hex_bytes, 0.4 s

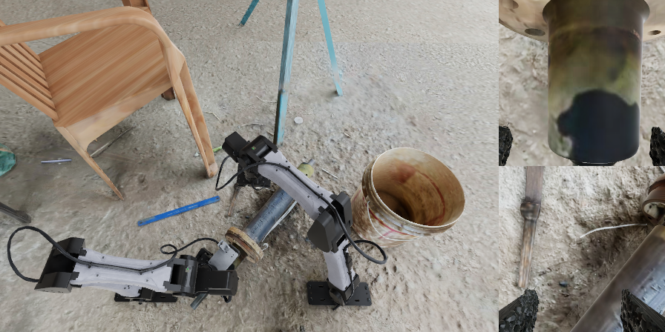R 21 785 419, 5 97 22, 100 -4 -7, 56. L -85 870 162, 26 89 38, 78 4 -63, 93. Camera 954, 0 85 52, 100 0 0

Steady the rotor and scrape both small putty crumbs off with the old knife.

6CB541BB27E67D18DF68A7DD7F78D37F27EF7E5009
